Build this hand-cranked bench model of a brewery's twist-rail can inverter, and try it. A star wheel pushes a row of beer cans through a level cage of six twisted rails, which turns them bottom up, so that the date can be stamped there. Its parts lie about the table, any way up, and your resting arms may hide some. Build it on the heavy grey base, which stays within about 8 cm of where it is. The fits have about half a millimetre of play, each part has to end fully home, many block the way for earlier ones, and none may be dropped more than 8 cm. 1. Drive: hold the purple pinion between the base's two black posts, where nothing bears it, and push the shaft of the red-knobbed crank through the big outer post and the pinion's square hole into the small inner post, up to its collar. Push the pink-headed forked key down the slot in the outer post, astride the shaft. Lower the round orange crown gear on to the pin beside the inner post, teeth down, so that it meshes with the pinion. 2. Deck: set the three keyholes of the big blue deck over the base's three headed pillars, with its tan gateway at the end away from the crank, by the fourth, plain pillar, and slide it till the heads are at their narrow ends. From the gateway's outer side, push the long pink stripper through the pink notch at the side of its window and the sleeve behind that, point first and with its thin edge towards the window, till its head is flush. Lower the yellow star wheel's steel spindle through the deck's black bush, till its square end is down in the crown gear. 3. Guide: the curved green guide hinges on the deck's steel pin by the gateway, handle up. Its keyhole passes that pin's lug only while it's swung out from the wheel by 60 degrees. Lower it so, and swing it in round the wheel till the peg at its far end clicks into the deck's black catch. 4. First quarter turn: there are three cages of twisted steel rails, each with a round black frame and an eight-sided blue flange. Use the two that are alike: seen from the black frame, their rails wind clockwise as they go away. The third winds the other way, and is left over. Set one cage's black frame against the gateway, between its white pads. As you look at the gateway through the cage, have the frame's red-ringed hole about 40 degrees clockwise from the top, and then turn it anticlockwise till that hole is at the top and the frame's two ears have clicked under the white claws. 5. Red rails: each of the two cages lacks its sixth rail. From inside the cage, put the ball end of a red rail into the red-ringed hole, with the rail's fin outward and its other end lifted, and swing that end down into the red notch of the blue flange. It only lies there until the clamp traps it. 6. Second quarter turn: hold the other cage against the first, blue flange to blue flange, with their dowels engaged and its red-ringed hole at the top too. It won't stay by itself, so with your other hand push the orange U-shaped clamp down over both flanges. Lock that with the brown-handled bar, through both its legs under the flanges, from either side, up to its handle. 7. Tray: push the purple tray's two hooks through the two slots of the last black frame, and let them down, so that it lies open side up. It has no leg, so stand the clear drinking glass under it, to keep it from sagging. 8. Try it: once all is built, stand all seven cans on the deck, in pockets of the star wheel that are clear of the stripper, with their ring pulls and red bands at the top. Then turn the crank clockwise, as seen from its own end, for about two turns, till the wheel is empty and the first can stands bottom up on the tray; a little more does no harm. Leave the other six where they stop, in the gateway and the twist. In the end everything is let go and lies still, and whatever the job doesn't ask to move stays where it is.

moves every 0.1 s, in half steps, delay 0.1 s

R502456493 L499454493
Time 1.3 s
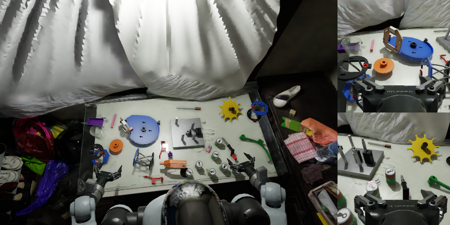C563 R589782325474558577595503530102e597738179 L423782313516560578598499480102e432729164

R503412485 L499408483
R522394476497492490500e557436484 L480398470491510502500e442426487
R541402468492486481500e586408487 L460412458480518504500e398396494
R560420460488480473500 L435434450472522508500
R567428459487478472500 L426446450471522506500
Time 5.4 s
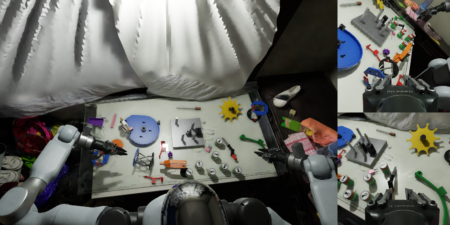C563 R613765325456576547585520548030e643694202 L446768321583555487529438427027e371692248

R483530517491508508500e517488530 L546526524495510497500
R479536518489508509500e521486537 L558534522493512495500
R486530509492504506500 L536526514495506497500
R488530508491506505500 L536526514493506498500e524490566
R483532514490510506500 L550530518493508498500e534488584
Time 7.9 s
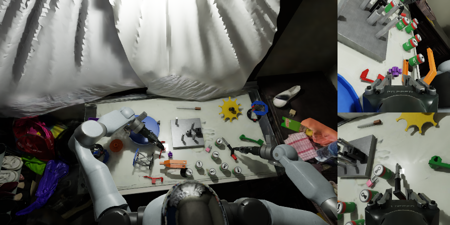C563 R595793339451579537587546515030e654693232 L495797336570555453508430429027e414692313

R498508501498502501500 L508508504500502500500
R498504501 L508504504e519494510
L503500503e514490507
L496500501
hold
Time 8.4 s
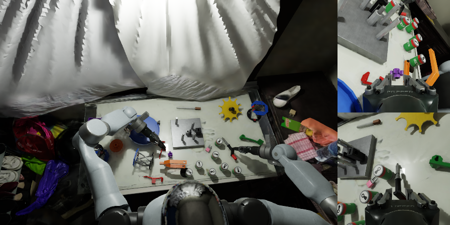C563 R595793340451579537587547514030e654693234 L496799336569555452507430429027e418692315

hold
hold
R491516505
R484528509
R485528507
R490522506
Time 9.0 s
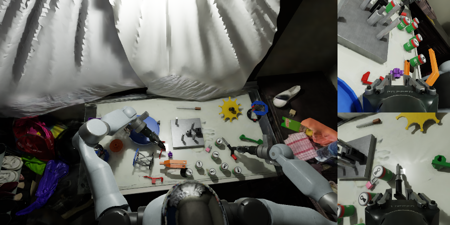C563 R592797341451579537587547514030e655692238 L496798336569555453507430429027e418692315

R492518506
R493518504
R494514502
R495512504
R495512504
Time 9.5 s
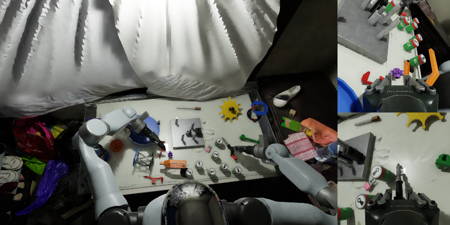C563 R590800342451579537587547514030e655692243 L496798336569555453507430429027e418692315

R498508501
R498508501
R498510504
R498508501
R502504499
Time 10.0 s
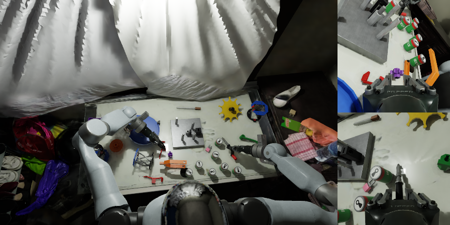C563 R589802343451579537587547514030e655692246 L496798336569555453507430429027e418692315

R502502499499500498470
R502502499499500498470
R500500500500500500481
R500500500500500500484
R500500500500500500484
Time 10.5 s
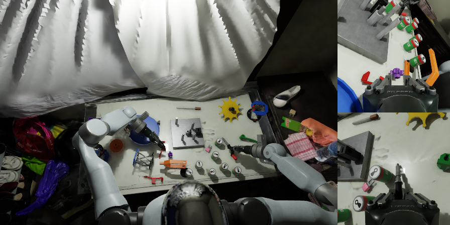C563 R589803343451579537587547514017e655692246 L496798336569555453507430429027e417692315

R500500500500500500484
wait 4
L512510492500496500500
L522516486500494500500
L521514482500496500500
L521512485
L517510489e515496508
L515508490e519494510
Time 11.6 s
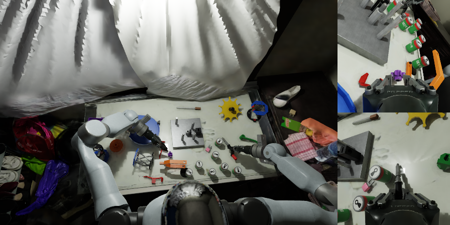C563 R589803343451579537587547514017e655692246 L501802334571555456510430429027e417692315

L511510491
L510508494
L509508492
L511508491
L512508492e518496509
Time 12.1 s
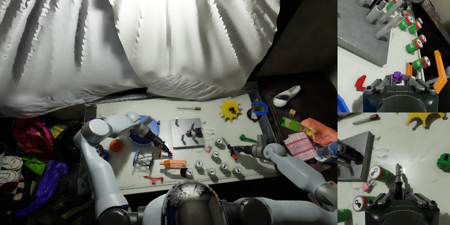C563 R589803343451579537587547514017e655692246 L503804332570556456510430429027e420692316

L509504495e516494507
L500502497
L498500501500500500473
L500500500500500500473
L500502500500500500482
